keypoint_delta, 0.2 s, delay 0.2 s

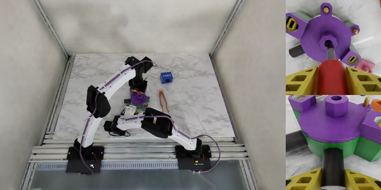R -51 917 419, 33 43 84, 93 -1 -36, 26. L -12 802 498, 7 100 1, 94 -6 -33, 30. Camera 943, 1 86 51, 100 -1 0

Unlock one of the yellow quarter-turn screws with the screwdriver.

R500500500524500491476500509 L493503507477501504533499482
